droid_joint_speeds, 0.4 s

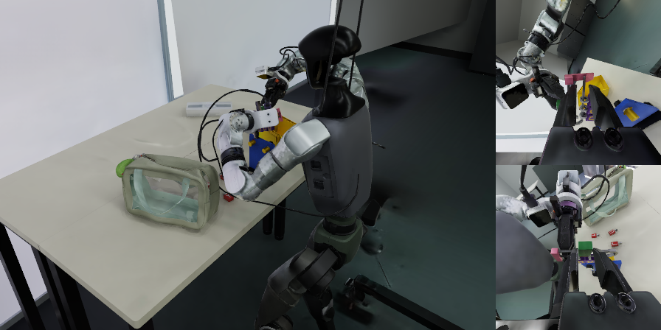R joints -83 -76 58 2 79 44 70, 253 -68 225, -15 88 -45, 91 -5 -42, 20. L joints -44 32 -22 -11 -7 -28 -67, 210 -46 211, -15 -97 -20, -39 25 -89, 16. Camera -434 949 760, 51 -69 -52, -80 -60 0

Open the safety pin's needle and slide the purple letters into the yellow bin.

[0.00, 0.00, 0.00, 0.00, 0.00, 0.00, 0.00, 0.91, -0.01, 0.01, 0.01, 0.01, -0.03, -0.01, -0.01, 1.00]
